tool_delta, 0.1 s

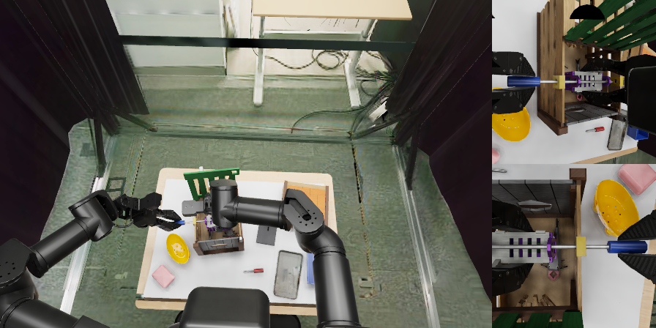R -110 1188 374, -8 100 -1, -10 0 99, 45. L -264 1149 358, 58 81 6, 10 0 -100, 17. Camera 1292, 0 88 47, 100 0 0

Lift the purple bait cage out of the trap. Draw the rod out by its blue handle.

R501499501500501500455 L470500481500499499483
